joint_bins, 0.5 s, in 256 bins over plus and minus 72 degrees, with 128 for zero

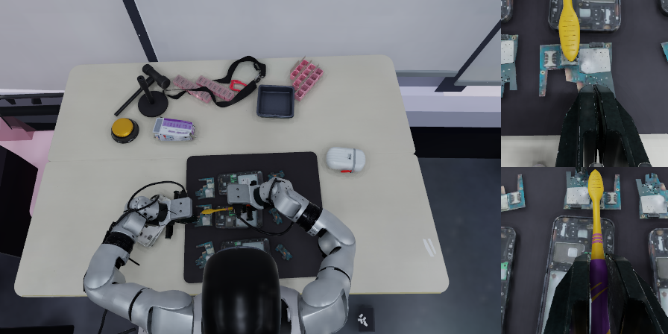R joints -55 -30 45 1 16 43 56, 274 31 45, -4 69 -72, 100 5 -1, 12. L joints -39 67 -47 11 -28 -2 -65, 255 144 22, -1 -67 -74, -100 2 1, 0. Camera -1 -19 989, 38 0 -92, -5 -100 -2

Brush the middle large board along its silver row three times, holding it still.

130 129 128 131 126 125 123 0 129 127 127 129 129 126 129 0
